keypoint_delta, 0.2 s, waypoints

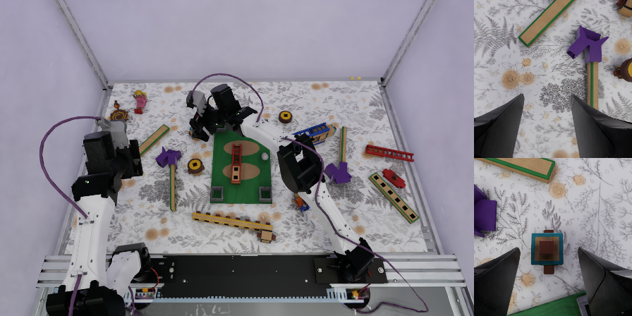R -157 884 650, -84 48 24, 28 1 96, 65. L -326 772 440, -8 64 76, 99 1 10, 53. Camera 944, -1 86 51, 100 1 0

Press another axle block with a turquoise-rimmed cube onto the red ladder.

R501502499500501495503502503 L500500500504500500495500499
